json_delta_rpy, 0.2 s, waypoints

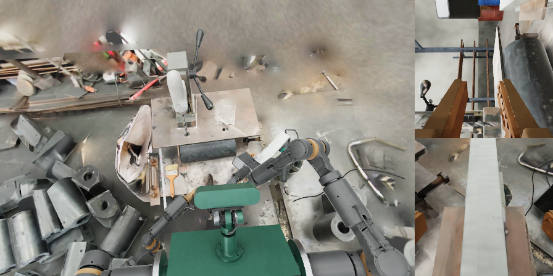R 460 -209 212, 52 -57 -64, -74 -67 -1, 72. L 331 105 225, 67 -74 0, 0 1 -100, 18. Camera 35 44 1333, 45 -1 -89, -7 -100 -2

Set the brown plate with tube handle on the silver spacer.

{"right": {"position": {"x": -4.4, "y": 6.2, "z": 18.3}, "rotation": {"roll": 0.0, "pitch": 0.0, "yaw": 0.1}}, "left": {"position": {"x": 0.0, "y": -0.1, "z": -0.1}, "grip": 0.24}}
